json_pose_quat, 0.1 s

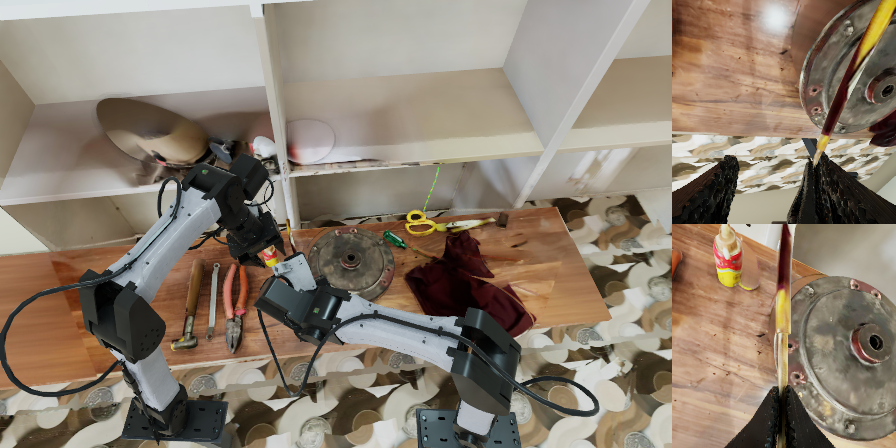R 245 31 151, 69 9 -71, 39 -88 26, 6. L 294 113 194, -6 -35 -94, 43 -86 29, 52. Camera -128 -43 963, 55 2 -83, 4 -100 -1
{"right": {"position": [0.245, 0.031, 0.151], "rotation": [0.048, 0.895, 0.238, 0.374], "gripper": 0.006}, "left": {"position": [0.294, 0.113, 0.194], "rotation": [0.167, 0.961, 0.210, -0.067], "gripper": 0.052}}

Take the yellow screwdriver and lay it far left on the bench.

{"right": {"position": [0.233, 0.038, 0.140], "rotation": [0.071, 0.892, 0.246, 0.372], "gripper": 0.000}, "left": {"position": [0.303, 0.094, 0.182], "rotation": [0.167, 0.964, 0.205, -0.033], "gripper": 0.053}}
